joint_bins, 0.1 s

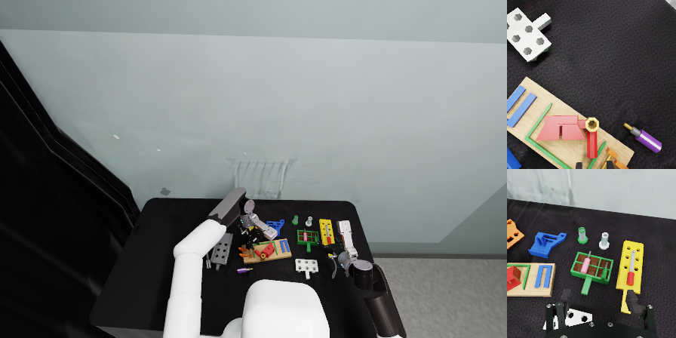R joints -1 39 3 -127 60 62 -21, 469 -254 216, 79 19 -59, 23 -97 0, 68. L joints -85 10 109 -37 -29 -18 -79, 500 59 98, -23 -24 -94, -75 66 2, 30. Camera -79 65 1197, 70 2 -71, 5 -100 3

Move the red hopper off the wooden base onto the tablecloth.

128 128 128 128 128 128 128 255 129 127 128 130 128 127 129 111
